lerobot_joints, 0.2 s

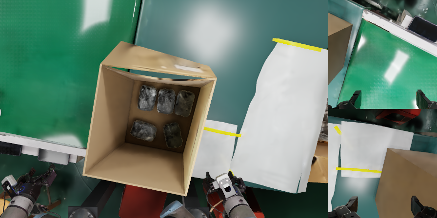R joints 44 -119 104 -82 -68 -39, 382 -360 408, 36 18 -92, 4 98 20, 88. L joints 71 -124 117 -113 -83 -33, 402 338 390, 52 -5 -85, -22 96 -19, 87. Camera 689 -168 1508, -5 2 -100, 0 -100 -2
{"right_j1.pos": 44.1, "right_j2.pos": -118.8, "right_j3.pos": 104.0, "right_j4.pos": -82.4, "right_j5.pos": -67.7, "right_j6.pos": -39.1, "right_grip.pos": 100, "left_j1.pos": 70.5, "left_j2.pos": -124.5, "left_j3.pos": 117.1, "left_j4.pos": -112.8, "left_j5.pos": -82.9, "left_j6.pos": -32.7, "left_grip.pos": 100}

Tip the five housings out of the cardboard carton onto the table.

{"right_j1.pos": 43.2, "right_j2.pos": -113.3, "right_j3.pos": 100.5, "right_j4.pos": -76.0, "right_j5.pos": -65.3, "right_j6.pos": -37.9, "right_grip.pos": 100, "left_j1.pos": 70.6, "left_j2.pos": -123.2, "left_j3.pos": 119.9, "left_j4.pos": -120.3, "left_j5.pos": -85.1, "left_j6.pos": -41.8, "left_grip.pos": 100}
